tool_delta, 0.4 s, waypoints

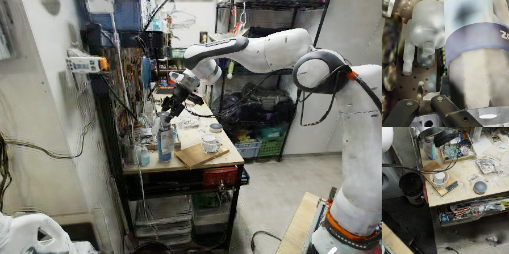R -119 338 775, -55 75 -37, 55 -1 -84, 64. Camera 560, 0 44 90, 100 -1 0

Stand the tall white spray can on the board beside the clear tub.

R499497500500499500460
